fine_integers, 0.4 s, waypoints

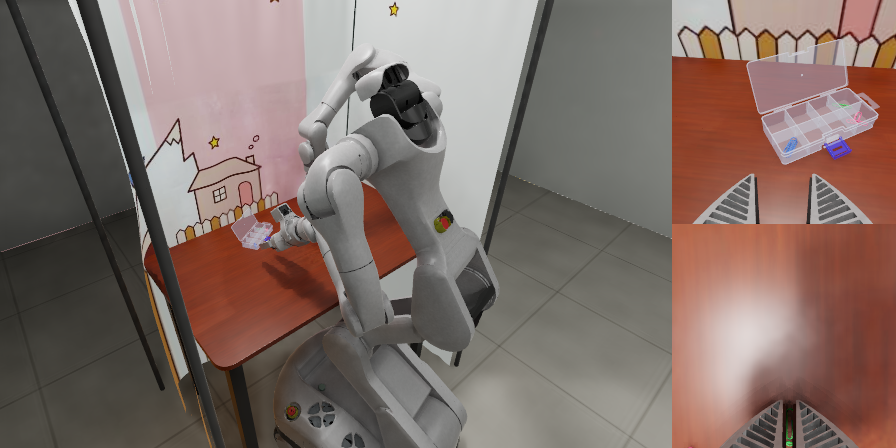R 363 -170 19, 0 0 -100, -97 25 0, 5. L 420 27 68, 78 -10 -62, -12 -99 0, 37. Base. Camera -452 791 923, 50 -66 -56, -80 -60 0
36253,-17023,1914,19163,-24848,-34,545,41964,2741,6787,27706,-1708,13522,3716,0,0,0

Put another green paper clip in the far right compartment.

36378,-17545,3932,19156,-24872,-79,74,41971,2740,6815,27717,-1702,13510,3828,0,0,1
